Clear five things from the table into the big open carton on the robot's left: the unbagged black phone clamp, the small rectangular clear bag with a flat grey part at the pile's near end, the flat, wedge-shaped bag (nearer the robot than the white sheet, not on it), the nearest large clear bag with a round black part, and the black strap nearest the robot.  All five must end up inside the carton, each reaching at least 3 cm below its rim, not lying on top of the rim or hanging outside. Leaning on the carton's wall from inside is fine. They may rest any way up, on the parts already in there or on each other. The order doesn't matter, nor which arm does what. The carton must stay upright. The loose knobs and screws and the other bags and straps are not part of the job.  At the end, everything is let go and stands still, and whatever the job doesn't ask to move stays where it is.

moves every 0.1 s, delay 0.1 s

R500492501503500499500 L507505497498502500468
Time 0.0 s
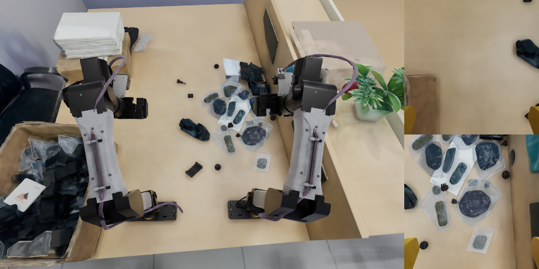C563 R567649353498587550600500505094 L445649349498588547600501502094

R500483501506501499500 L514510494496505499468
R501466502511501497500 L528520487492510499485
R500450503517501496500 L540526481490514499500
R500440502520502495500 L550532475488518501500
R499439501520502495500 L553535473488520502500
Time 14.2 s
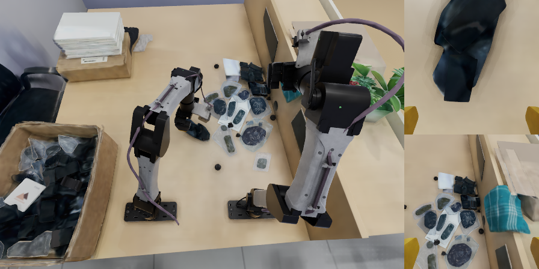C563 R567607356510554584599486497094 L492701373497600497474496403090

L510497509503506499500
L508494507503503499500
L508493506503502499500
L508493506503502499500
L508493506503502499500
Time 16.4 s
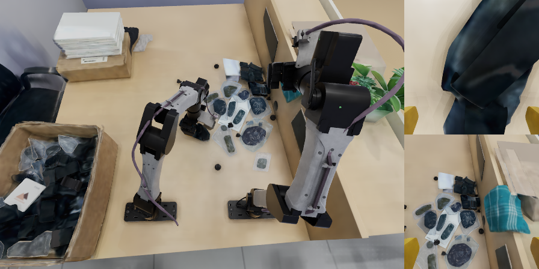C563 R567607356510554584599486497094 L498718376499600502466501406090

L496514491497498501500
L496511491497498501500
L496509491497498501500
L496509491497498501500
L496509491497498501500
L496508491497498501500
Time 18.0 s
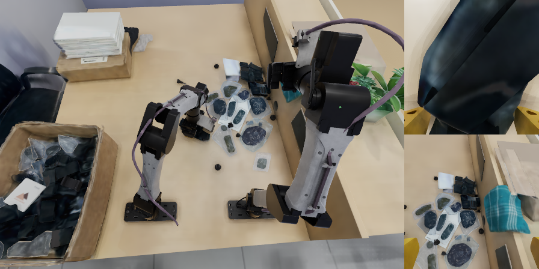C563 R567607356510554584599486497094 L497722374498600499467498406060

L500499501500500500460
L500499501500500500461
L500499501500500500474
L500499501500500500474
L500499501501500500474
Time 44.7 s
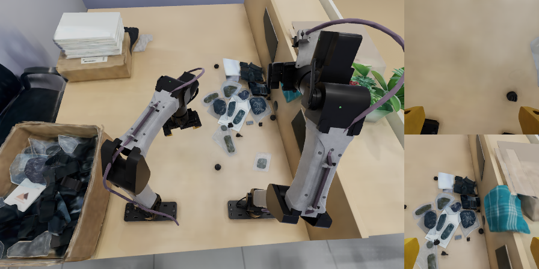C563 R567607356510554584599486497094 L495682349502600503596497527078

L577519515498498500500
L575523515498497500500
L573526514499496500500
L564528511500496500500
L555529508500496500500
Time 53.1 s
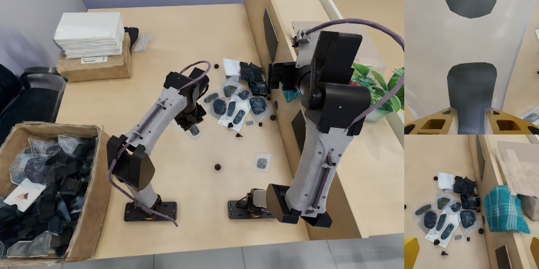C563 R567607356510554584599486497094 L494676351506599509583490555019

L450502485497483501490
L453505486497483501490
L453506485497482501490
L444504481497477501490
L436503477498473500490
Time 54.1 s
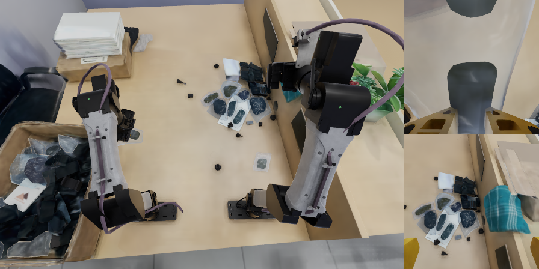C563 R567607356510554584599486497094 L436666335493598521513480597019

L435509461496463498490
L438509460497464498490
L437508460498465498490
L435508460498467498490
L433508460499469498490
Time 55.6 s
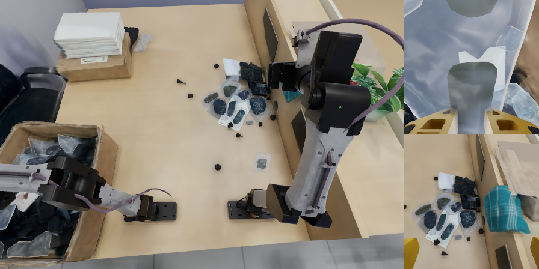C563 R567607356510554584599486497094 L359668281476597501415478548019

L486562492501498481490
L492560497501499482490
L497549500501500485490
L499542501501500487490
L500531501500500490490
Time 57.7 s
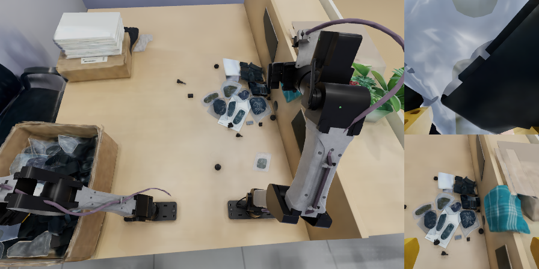C563 R567607356510554584599486497094 L354692278502600501411501546067

L503439503499501519500
L513431510499503522500
L522435518499505520500
L540457532500511513500
L552479540500514506500
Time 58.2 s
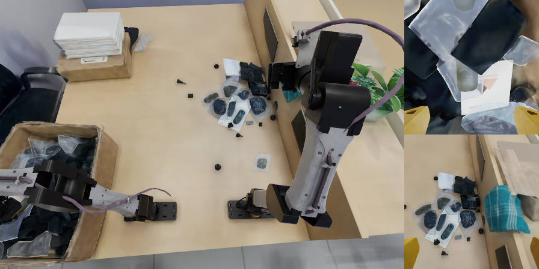C563 R567607356510554584599486497094 L360670283478598501415481550070

L561494545499518501500
L564497547499521500500
L564498547499525500500
L565498546499527500500
L566500546499530500500
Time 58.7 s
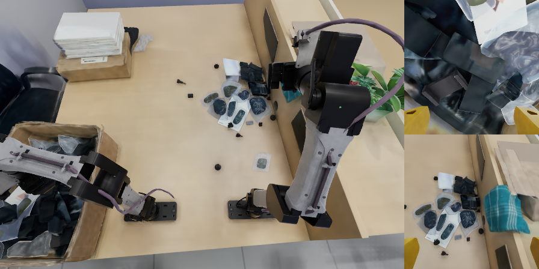C563 R567607356510554584599486497094 L383668301480598507431481570070

L568502545499532499500
L569503542498534499500
L570505539498536499500
L571506535498538499500
L572507531498540499500
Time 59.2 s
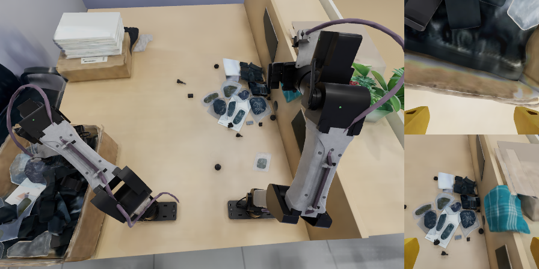C563 R567607356510554584599486497094 L415667323486598515478482596070

L573508527498542500500
L575509523498543500500
L576510518497544500500
L575511515497544500500
L575513511497543501500
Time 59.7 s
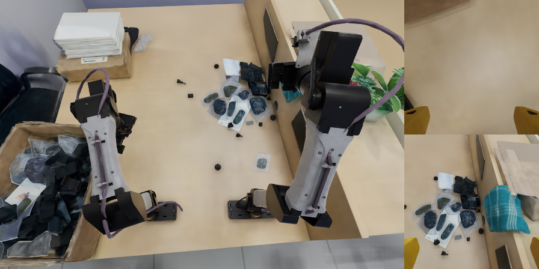C563 R567607356510554584599486497094 L448669336498598518540484590070

L575514509498543501500
L575516507498541501500
L574518505497540502500
L574519501497537502500
L574518500498536502500
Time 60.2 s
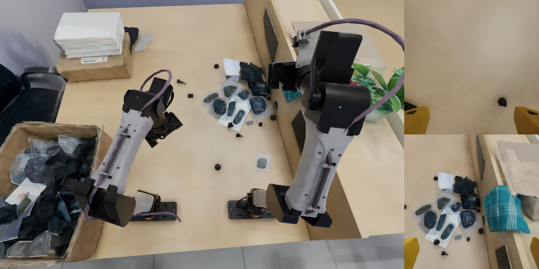C563 R567607356510554584599486497094 L482674339507599515584486552070

L575515499499533502500
L576511501501531501500
L577510501502527500500
L576510501501525500500
L576513500501523500500
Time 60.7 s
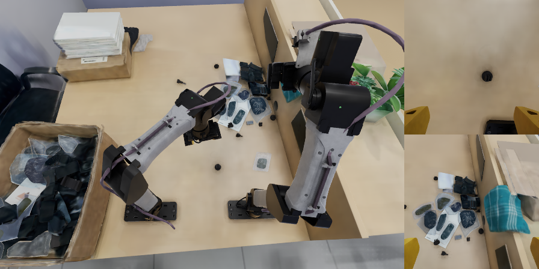C563 R567607356510554584599486497094 L511680337510599509598489515070

L576515500501522500500
L576519497501520499500
L575521496502519499500
L573525494501517499500
L571529493501516499500
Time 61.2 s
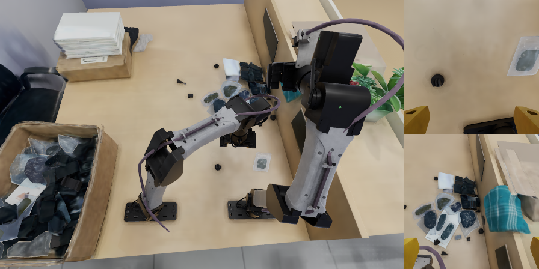C563 R567607356510554584599486497094 L543688336511599506599490487070

L561531492501513499500
L552531490501511499500
L537524492501508499500
L527518494501507498500
L515509497501504498500
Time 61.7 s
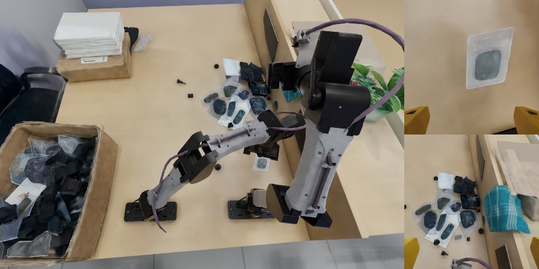C563 R567607356510554584599486497094 L565701332511599504596491473070

L509503499501503498500
L506501499
L506501499
L505501499
L504501499
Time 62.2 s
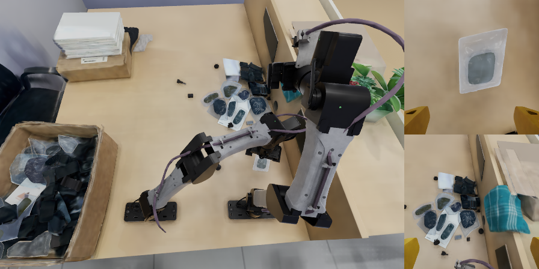C563 R567607356510554584599486497094 L567703332512599505595490471070

L503501499
L502501499
hold
hold
hold
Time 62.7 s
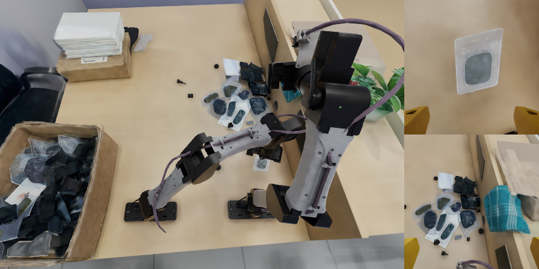C563 R567607356510554584599486497094 L568703331513599505595489469070

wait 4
L504508500499500502500
L507517500499501503500
L508528499498502504500
L507534499498502505500
L508531500498501504500
L507527501498501504500
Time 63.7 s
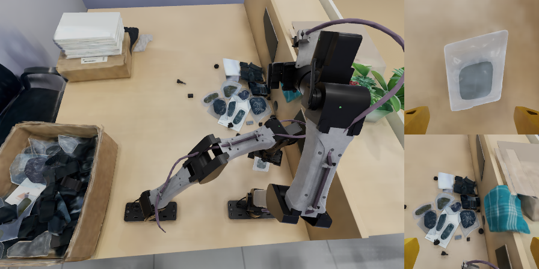C563 R567607356510554584599486497094 L571713331508600503595493468070

L506521501
L503517501
L502511500499500501500
L500509500
L499507499
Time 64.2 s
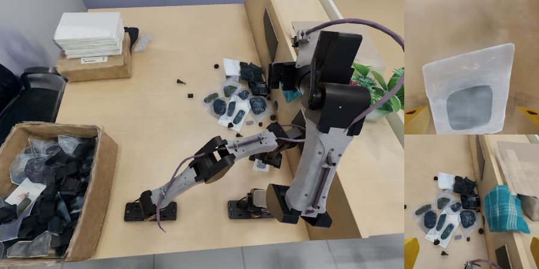C563 R567607356510554584599486497094 L573722332505600502594496468070

L498503499
hold
L499498499
L499498499
L499498499
L499498499
L499498499
L499498500
L499498500
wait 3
L500498500500500500460
L500498500500500500460
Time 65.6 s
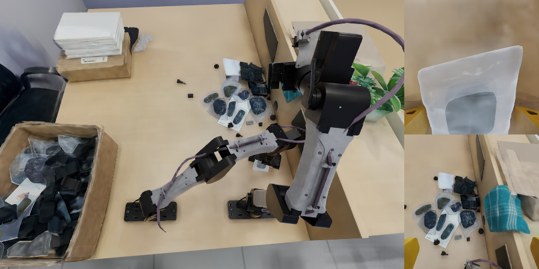C563 R567607356510554584599486497094 L573723332504600501595497468049

L501498501501500500460
L500500500501500500464
L501500500500500500464
L500500500500500500464
L501489500501500498490
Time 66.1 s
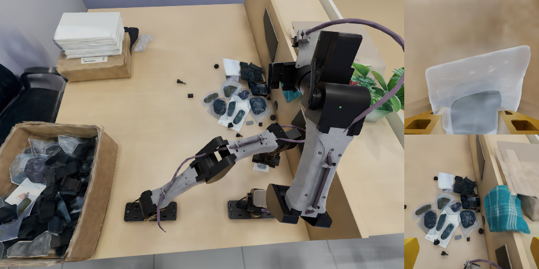C563 R567607356510554584599486497094 L573723332504600501595497468037

L501479500502500497490
L497458500503500495490
L494436500504500492490
L493430501504499491490
L492438502504499492490
L493464502502499495490
L497483502501499497490
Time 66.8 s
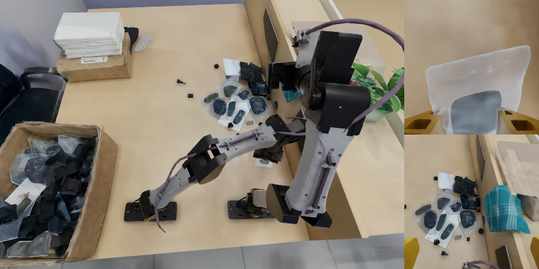C563 R567607356510554584599486497094 L570705331510599504594492467037

L498489502
L498490502
L498490503
L498489502
L498490503
L498491503
L498496502
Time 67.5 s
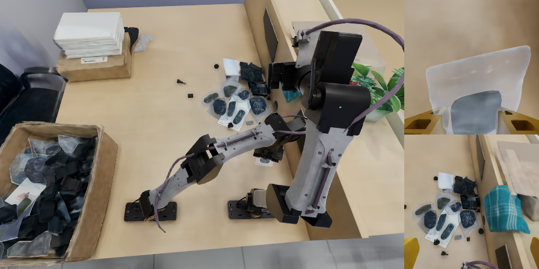C563 R567607356510554584599486497094 L570702331512599505594490468037

L498500501
L498502500
L498502499
L498502499
L499502500
hold
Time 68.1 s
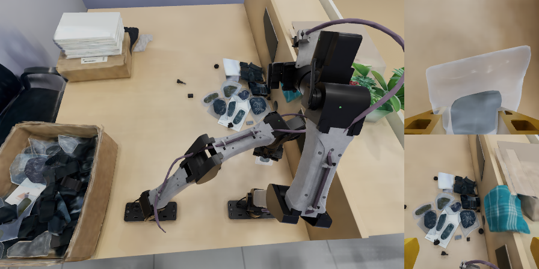C563 R567607356510554584599486497094 L570702331512599505594490468037

hold
L494493501
L489486502501499500490
L475471505502497498490
L465459508502496497490
L452453510503495496490
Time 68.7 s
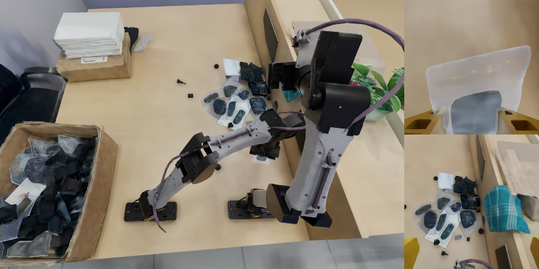C563 R567607356510554584599486497094 L562695332512599505595490471037

L443454510503495496490
L436463507503494497490
L434469507503493498490
L433475506503492498490
L432478506503491498490
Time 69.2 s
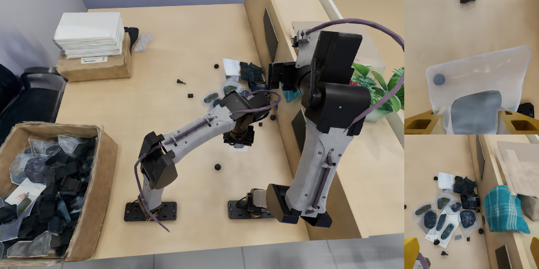C563 R567607356510554584599486497094 L537677336517598511597485481037

L430482504503490499490
L430484504503489500490
L429487504503486500490
L429489504503484500490
L428489504503482501490
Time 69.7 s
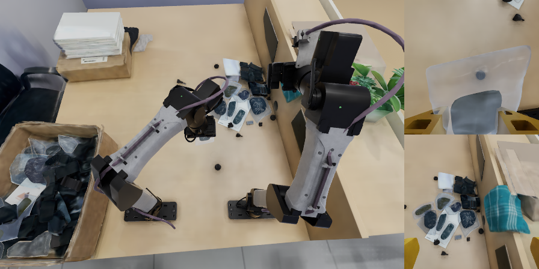C563 R567607356510554584599486497094 L505667338517596520598482501037

L429490504502480501490
L429491503502477502490
L428492502501475502490
L428492501501473502490
L427493501501472502490
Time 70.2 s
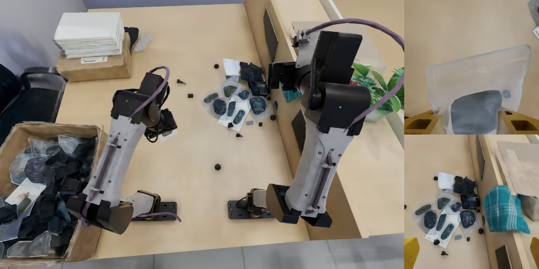C563 R567607356510554584599486497094 L472661339508595530591480537037

L427493499500471503490
L427492498500471503490
L426490496501471503490
L425489496501471503490
L424493494499473502490
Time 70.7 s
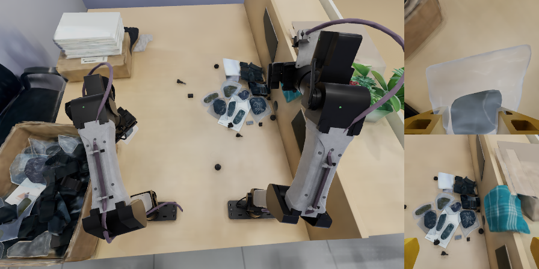C563 R567607356510554584599486497094 L439658336490594532563481576037

L423497492497474501490
L423499490497476501490
L423499489497478500490
L429508490497482499490
L435516492496486498490
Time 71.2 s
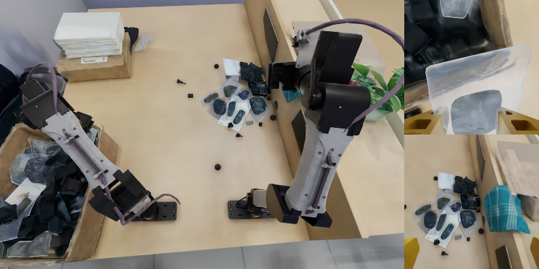C563 R567607356510554584599486497094 L408657329478595522526484595037

L451534496494491495490
L461547499493494492490
L478560500492498489490
L489570500490500486490
L496565502491501487490
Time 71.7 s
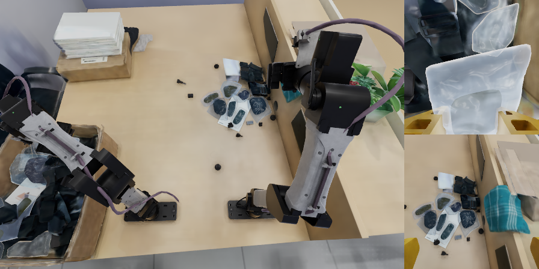C563 R567607356510554584599486497094 L392675326485598511512491599037

L497557502492501488490
L497544502493501491490
L497536502494501492490
L498525502496501495490
L498518502497501496490
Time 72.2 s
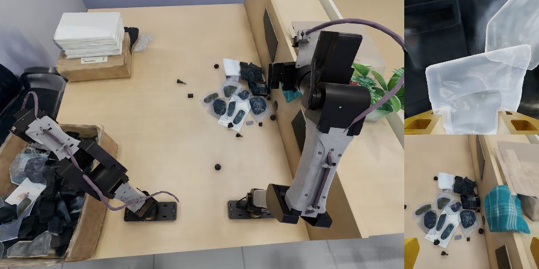C563 R567607356510554584599486497094 L392689326495600505512496599037

L498513502498501497490
L497512502498501497490
L497512502498501497490
L497512502498501497490
L497510502
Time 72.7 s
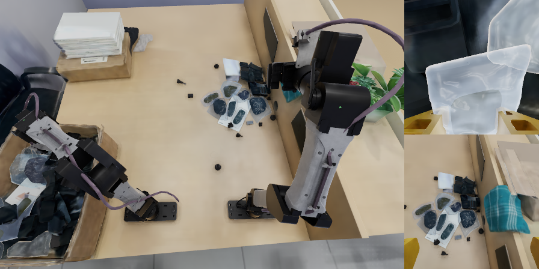C563 R567607356510554584599486497094 L392691326496600503512497599037

L498505501
L499502501
hold
hold
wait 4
L499498500500500501540
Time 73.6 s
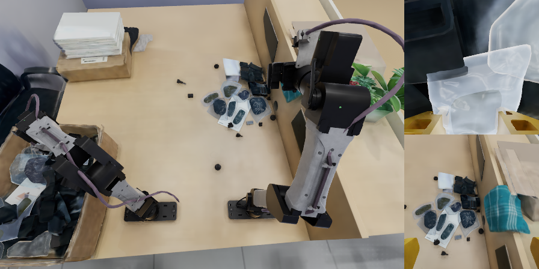C563 R567607356510554584599486497094 L391692326498600503513498599037

L499498500500500501540
L500490501501500502540
L499483501501500503521
L499464501503500505514
L497446501505499508505
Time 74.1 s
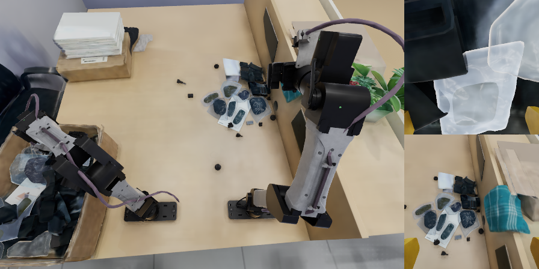C563 R567607356510554584599486497094 L392691326498600502513498599091

L494431495507499513500
L493422487509499516500
L491422471509499520500
L490427460508499522500
L491437451504499521500
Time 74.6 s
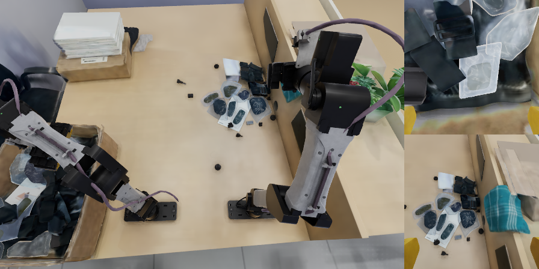C563 R567607356510554584599486497094 L389668320484598510510492599094

L492443448502499521500
L494452453500499519500
L497457459498500517500
L499464470498501514500
L500471477498501511500
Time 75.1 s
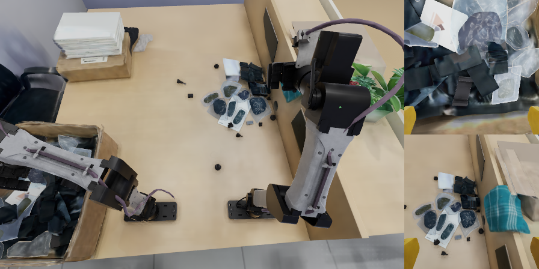C563 R567607356510554584599486497094 L383651301462592511506491599094

L503478487498502508500
L505483494499502506500
L506485497499501505500
L506486497500500505500
L506486498500500505500
